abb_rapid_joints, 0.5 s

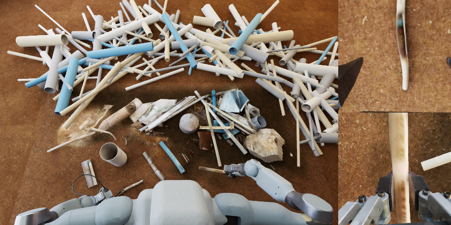R joints -30 -7 -52 110 17 -7 -35, 203 -392 209, 3 26 -96, 99 -15 -1, 20. L joints 0 10 113 -104 -25 -3 5, 54 437 127, 14 -23 -96, -86 -52 0, 100. Camera 77 30 1567, 41 -1 -91, -1 -100 1
T_ROB_R: MoveAbsJ [-30.3,-6.6,-52.3,110.4,16.7,-6.5,-35.3], vmax, fine, tool0;
T_ROB_R: g_MoveTo 19.9;
T_ROB_L: MoveAbsJ [-0.4,10.4,113.3,-104.0,-24.9,-3.4,5.1], vmax, fine, tool0;
T_ROB_L: g_MoveTo 100.4;

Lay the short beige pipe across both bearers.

T_ROB_R: MoveAbsJ [-29.5,0.5,-50.7,113.7,12.3,-13.8,-37.0], vmax, fine, tool0;
T_ROB_R: g_MoveTo 0.0;
T_ROB_L: g_MoveTo 101.2;
